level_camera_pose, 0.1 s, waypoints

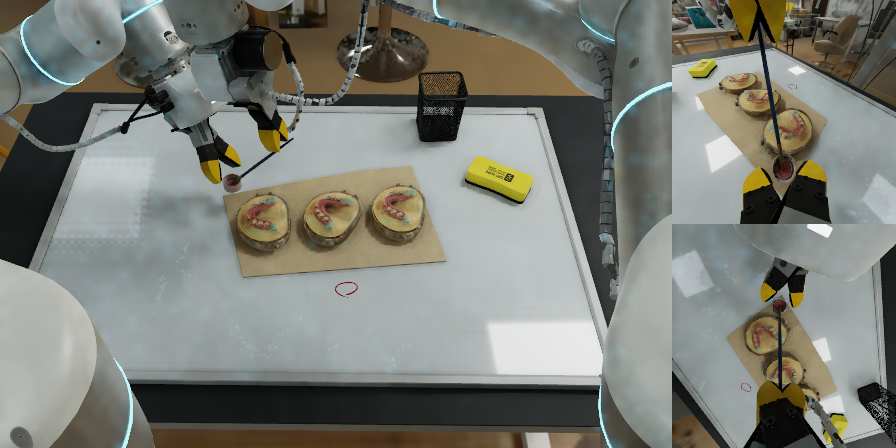R -86 668 709, 19 98 -7, 34 0 94, 3. L -175 764 741, 50 77 -40, -63 0 -78, 30. Camera 838, 0 77 64, 100 0 0
R479667427519598493534500594003 L456691435550577460437500422030

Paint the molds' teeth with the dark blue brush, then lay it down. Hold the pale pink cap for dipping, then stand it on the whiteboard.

R480663427519598493534500594000 L457691435550576459437500422000
